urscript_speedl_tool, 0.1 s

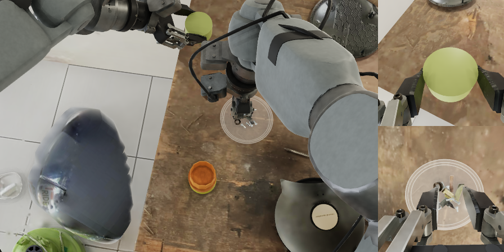R 97 924 357, 1 100 0, -1 0 100, 31. L 19 853 508, 74 64 21, 28 0 -96, 55. Camera 960, 0 94 33, 100 0 0

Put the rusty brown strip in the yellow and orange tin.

speedl(in_tool([-0.011, 0.005, -0.014, -0.02, -0.01, 0.03]), a=5) # right
rq_move(179) # right
speedl(in_tool([0.000, 0.000, 0.000, 0.00, 0.00, 0.00]), a=5) # left
rq_move(145) # left
